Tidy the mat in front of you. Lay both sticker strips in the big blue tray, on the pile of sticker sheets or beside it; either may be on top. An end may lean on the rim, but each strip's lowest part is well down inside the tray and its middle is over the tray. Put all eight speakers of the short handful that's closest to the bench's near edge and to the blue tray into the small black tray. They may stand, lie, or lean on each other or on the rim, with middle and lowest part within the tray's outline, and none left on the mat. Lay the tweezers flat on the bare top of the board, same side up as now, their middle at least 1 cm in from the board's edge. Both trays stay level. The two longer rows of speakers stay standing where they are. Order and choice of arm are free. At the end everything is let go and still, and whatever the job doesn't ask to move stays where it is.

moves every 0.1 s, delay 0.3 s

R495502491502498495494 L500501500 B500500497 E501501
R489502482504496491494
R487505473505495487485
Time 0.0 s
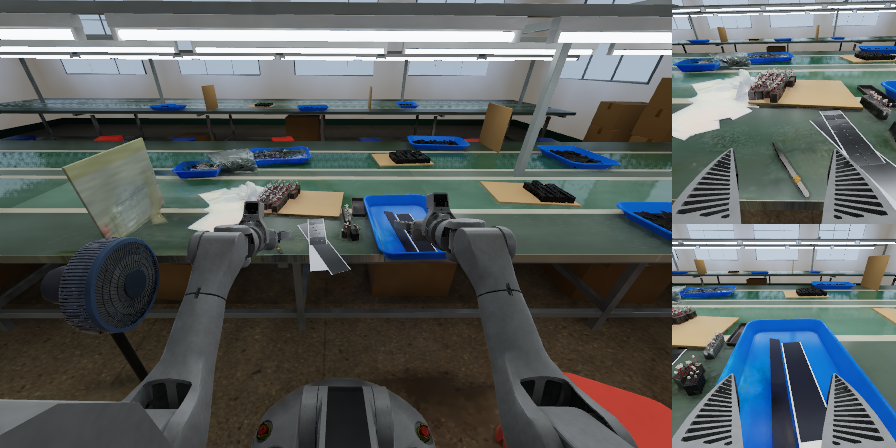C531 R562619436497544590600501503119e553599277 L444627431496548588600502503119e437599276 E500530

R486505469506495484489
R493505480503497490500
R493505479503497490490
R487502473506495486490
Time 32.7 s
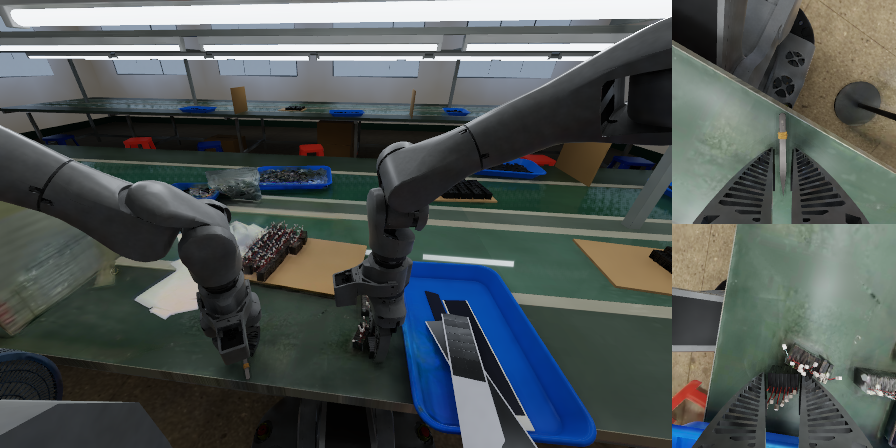C530 R523635345502600499492502600044e587511323 L449635344494599516408500462021e400490305 E500530

R501501499499500500494 L501501501500500500492
L501500500500500500493
L500500500500500500494
R500500500 L500500500500500500495
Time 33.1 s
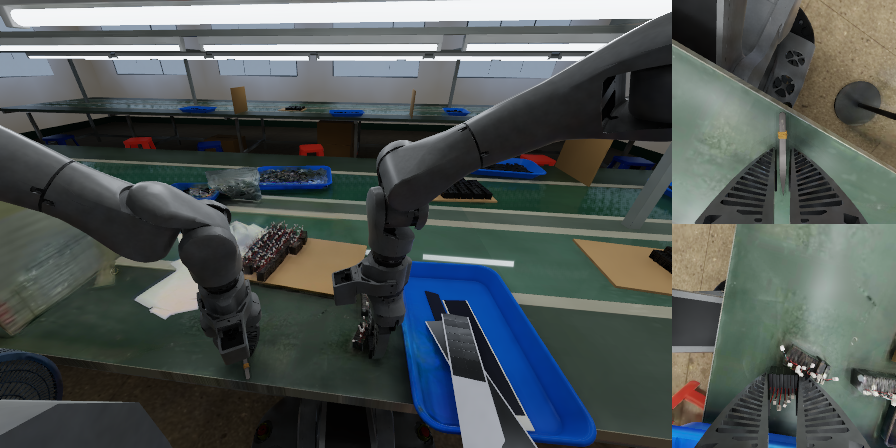C530 R522635346501600499492501600036e586510323 L449635344493598516408500462015e400491305 E500530

R500500500500500500507 L500500500500500500495
L500500500500500500495
L500500500500500500495
L500500500500500500506
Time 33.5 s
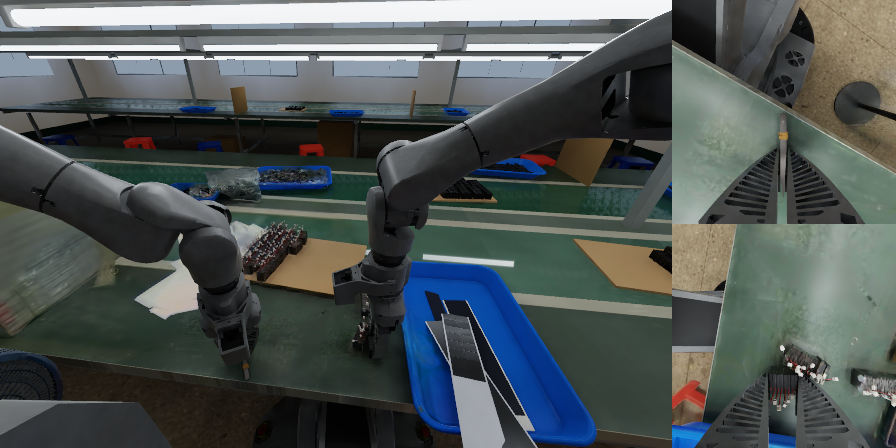C530 R522635346501600499492501600035e586510323 L449635344493598516408500462007e400491305 E500530

R501488500 L500485502
R502476501 L500471503
R503468503 L505471514
R504466504 L510477527
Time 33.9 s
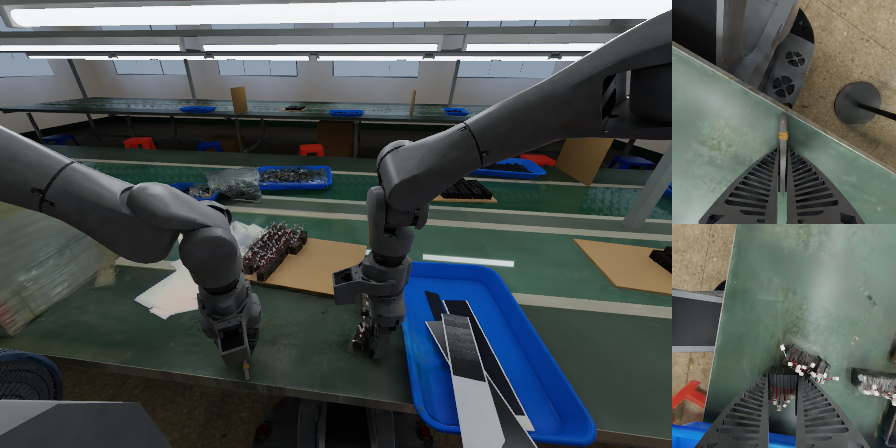C530 R523634345501600499492501600035e587509323 L449634344493598516408500462007e400490305 E500530

R504476503 L506488521
R505483513500502500500 L507498519
R508484522500504499500 L510501526499499500500
R507486525501503500500 L509503523
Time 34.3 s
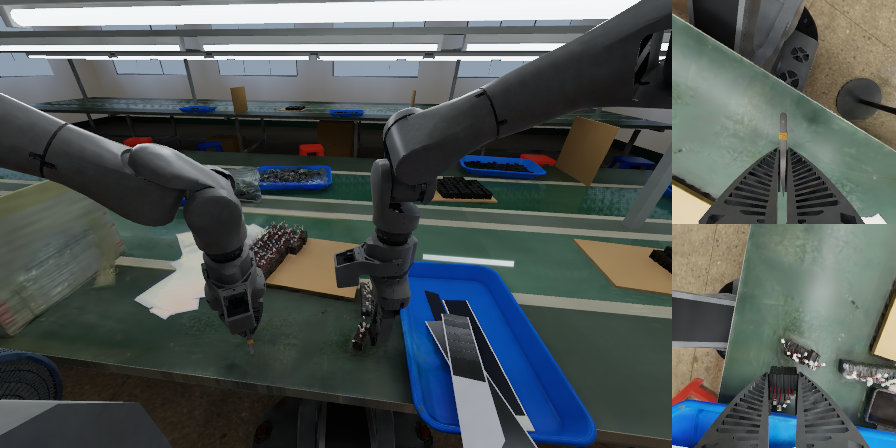C530 R523623346501600499492501600035e588502321 L452624351494598517408501461007e401485303 E500530

R506493528501503500500 L509504522
R507498534500504500500 L512503527e523501519
R505500530500504500500 L511503524e522501517
R505501529500504500500 L511502524
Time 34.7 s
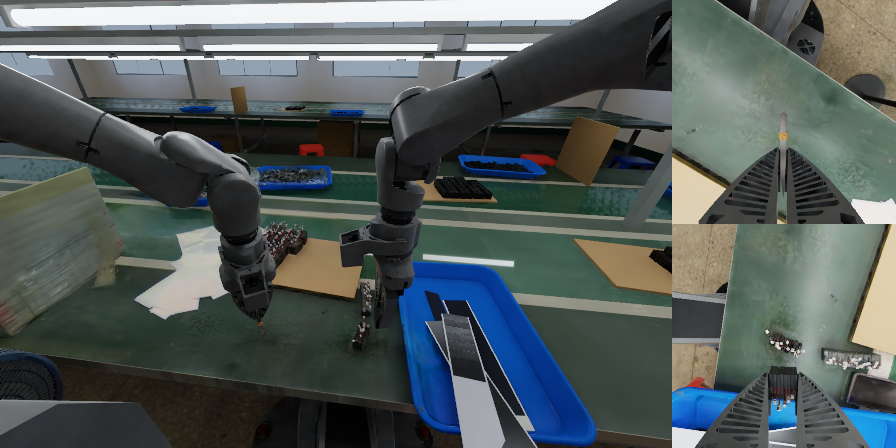C530 R526618353501600498496502600035e588499320 L455623362493598517408501460007e407485308 E500530

R507501533500504500500 L513502527
R506501529500504500500 L511503524
R506502528500504500500 L511503523498500500500
R507502532499504500500 L513503527
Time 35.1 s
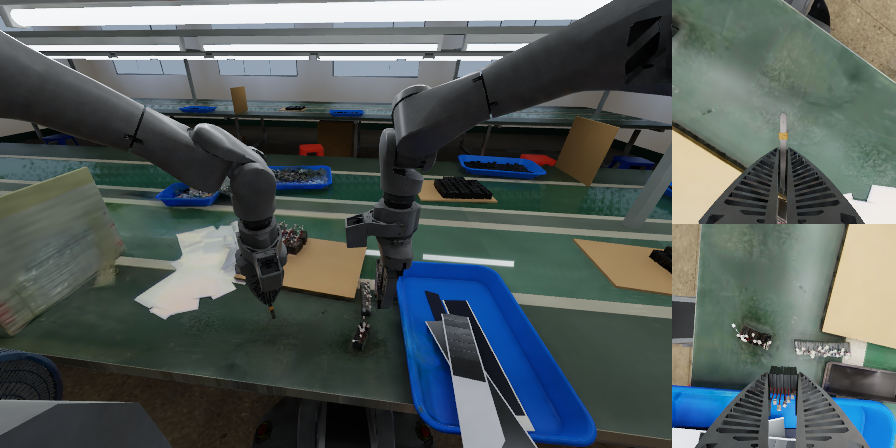C530 R529617366501600499502501600035e587500321 L459623373493598517408501460007e415485314 E500530

R506502529499504500500 L511503523
R505502529500504500500 L511504522499500501500
R507503532500504500500 L513503527
R506503528500503499500 L511503523
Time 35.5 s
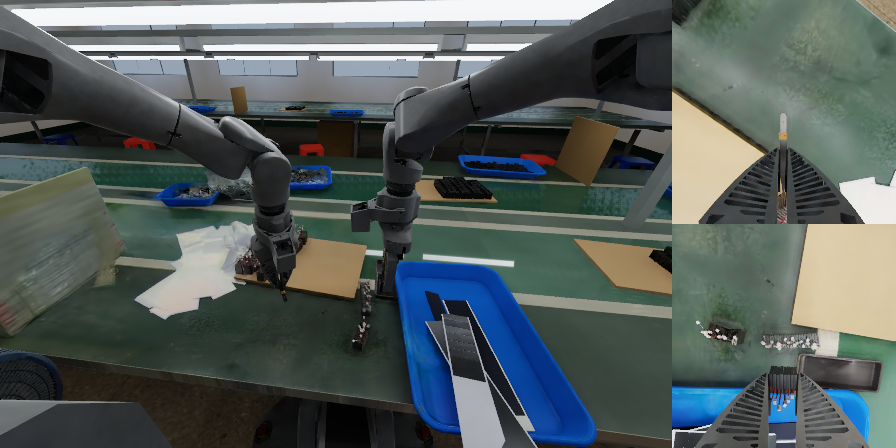C530 R532617378501600498508502600035e583503323 L464623385494598517409501459007e423488320 E500530

R505509523500503499500e487522506 L511504523
R504514522500503500500e487526506 L513503526498500500500
R504516516499503500500 L513503522
R501518509 L511508517
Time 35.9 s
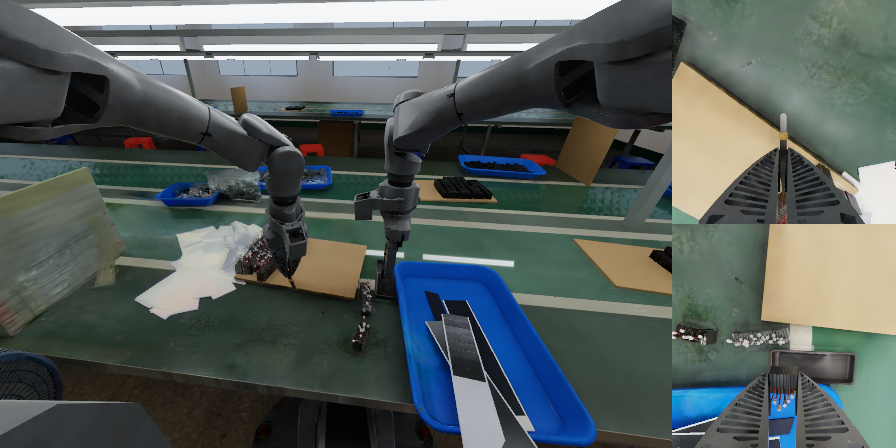C530 R535618390502600499513501599035e578508325 L467623397493598517409501459007e432493324 E500530

R500520503 L509511514
R501518500 L509512510499500499500
R502513502 L508509505
R501511502 L505509501
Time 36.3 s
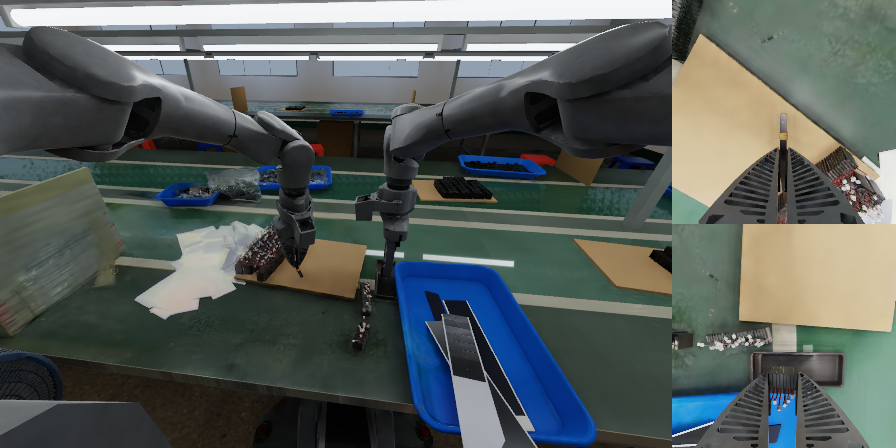C530 R536623396501600498516501599035e574515327 L471624407492598517409500458007e442499327 E500530

R501511501 L504510498
R501510501 L504510497e508504501
R501509501 L503508498e508503501
R501509501 L504504499
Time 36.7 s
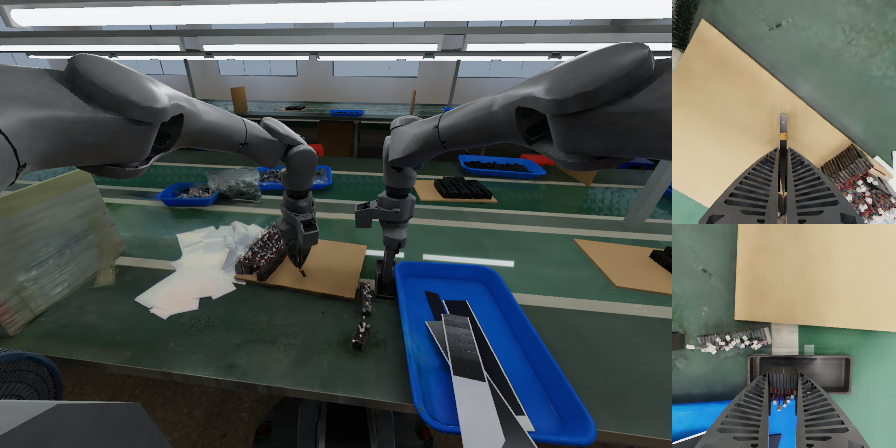C530 R536628396501600498516502599035e573519327 L472627410493598517409500458007e447504329 E500530

R501509501 L504505499
R501508502 L502507498
R501506502 L501506498
R501503501 L501504498
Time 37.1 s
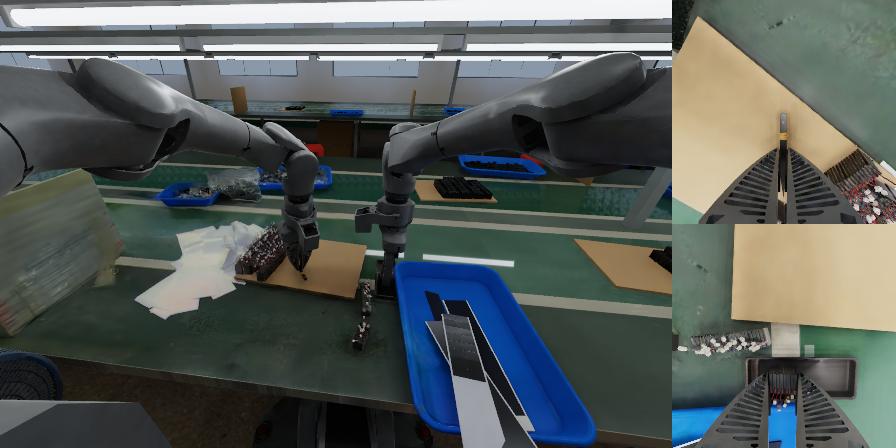C530 R536631396501600498516502599035e573521327 L473629410493598517409501458007e448505329 E500530

R501502501 L501503498
R501501501 L501503497
L501502497
R501501501 L501502498
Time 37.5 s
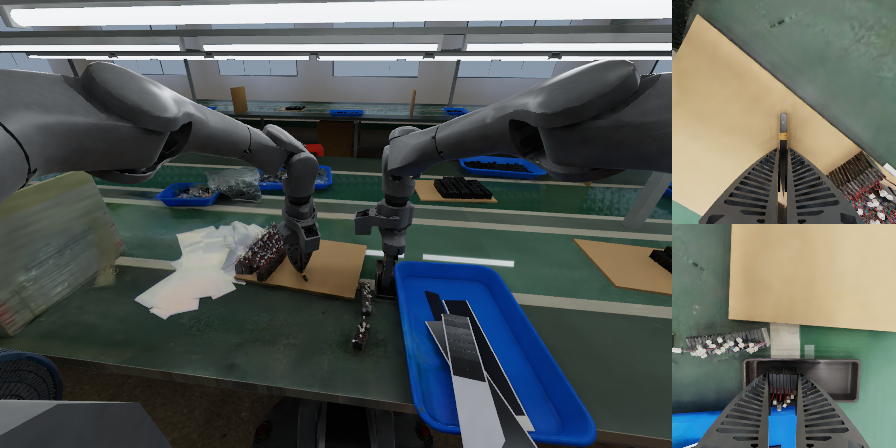C530 R536633396501600498516502599035e572522327 L473631410493598517409501458007e449506329 E500530

hold
hold
hold
hold
R500501500500500500520 L500501499500500500523
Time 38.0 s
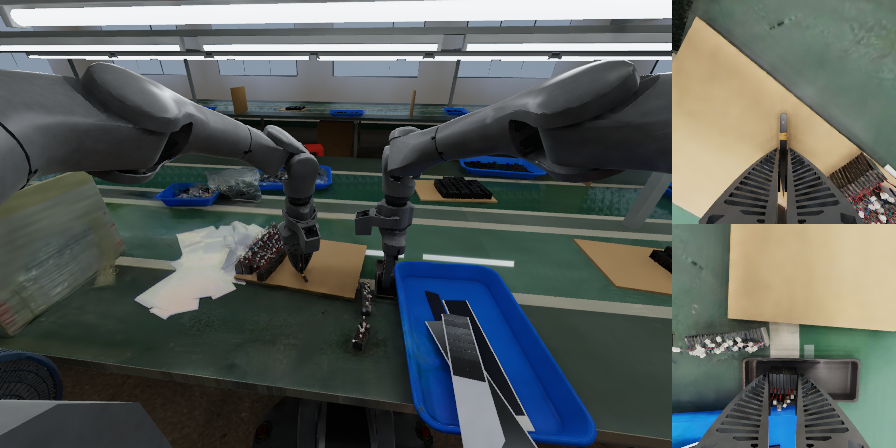C530 R537633396502600498516502599035e572522327 L473631410493598516409501458007e449506329 E500530

R500501500500500500520 L500501500500500500523
R500500500500500500512 L499500501500500500514
L499499502
hold
hold
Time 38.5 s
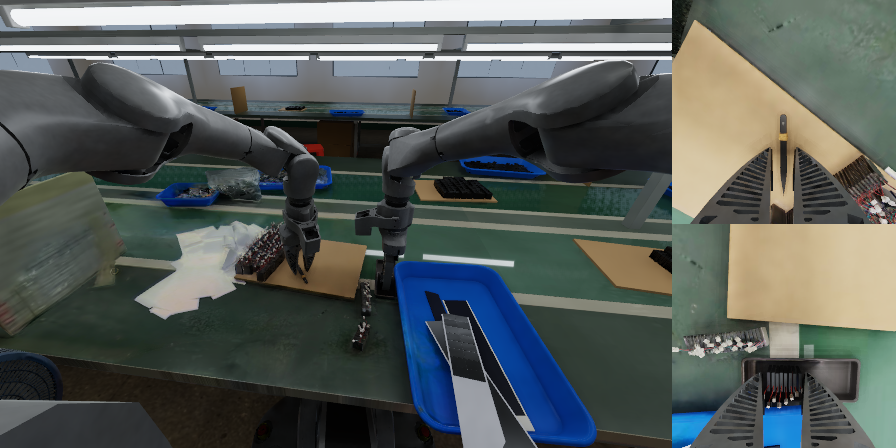C530 R537633396502600498516501599052e572522327 L473631409493598516409501458028e449506329 E500530

hold
R500492500 L500493500
R500485500 L500485500
R501470501 L501470501
R501460500 L502458501
R501455501 L501453502
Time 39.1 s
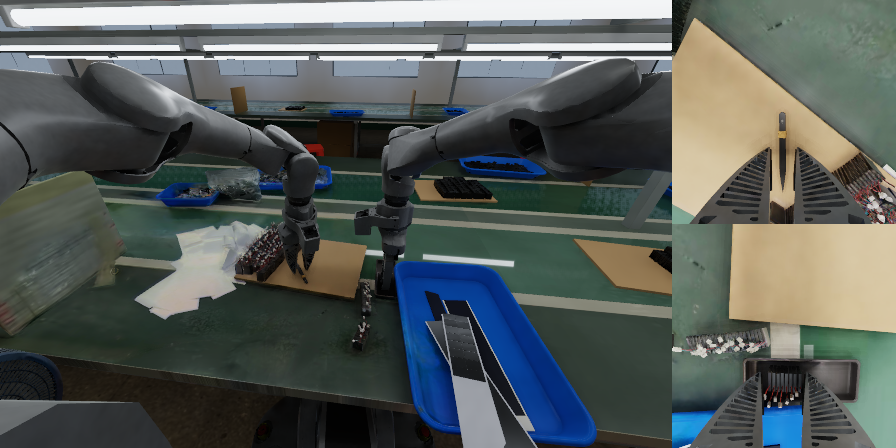C530 R536632396502600499515501599053e573520327 L473630409493598516409500459029e449505329 E500530

R500454500 L501453502
R500464500 L501463502
R501475500 L501473502
R501488499 L501486501e505491497
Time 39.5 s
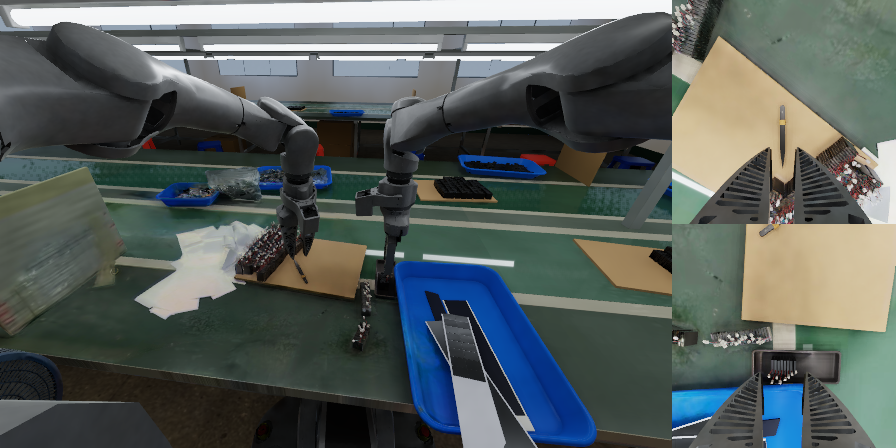C530 R537617396502600498515501599053e574512327 L473615409493599516409500459029e447497327 E500530

R501495499 L501494501e506495499
R501499498 L501496502
R501499498 L502497501
R501500498 L501498501
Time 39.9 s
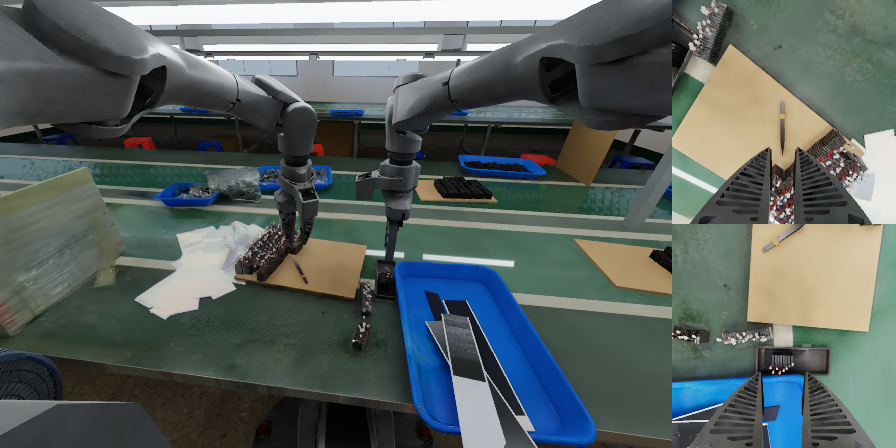C530 R536608397502600499515501599053e574507326 L473607409493599515409500458029e446493326 E500530

hold
hold
hold
hold
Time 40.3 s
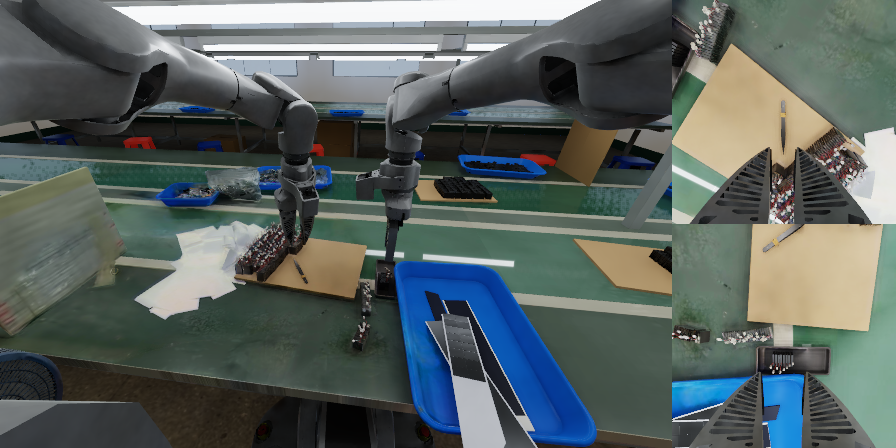C530 R536608397502600499515501599053e574507326 L473606409493598516409500459029e447492325 E500530

hold
hold
hold
hold
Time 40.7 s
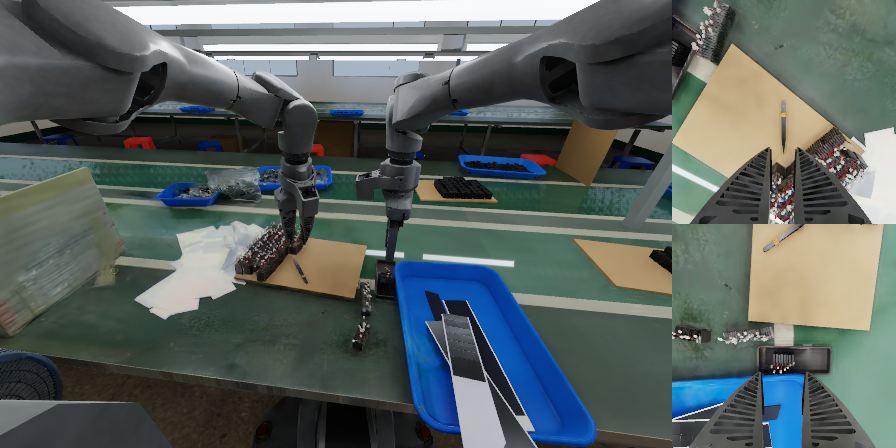C530 R537608396502600499516501599053e574507326 L473606409493598516409500458029e447492325 E500530

hold
hold
hold
hold
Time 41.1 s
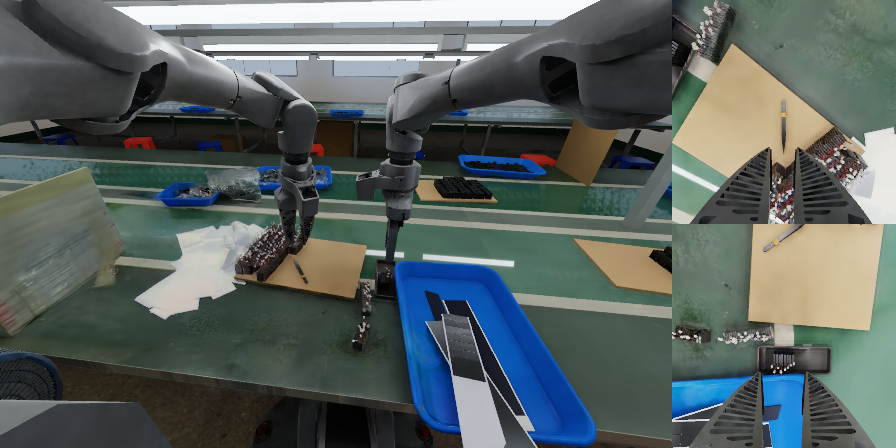C530 R537608396502600498516501599053e574507326 L473606409493598516409500458029e447492325 E500530

hold
hold
hold
